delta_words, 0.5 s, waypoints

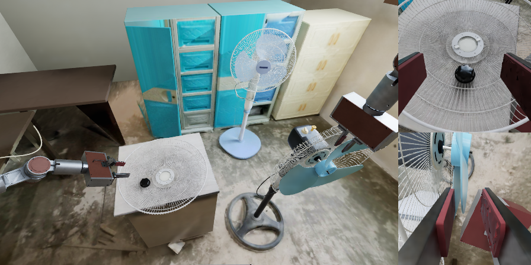R 463 464 408, 7 99 9, 36 6 -93, 21. L -336 706 483, 65 65 39, 52 0 -86, 63. Base. Camera 886, 0 70 71, 100 0 0

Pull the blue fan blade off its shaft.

R right 1 down 26 away 2 tipaway 0 close 1 L right 0 tipaway 0 open 1 B500500500
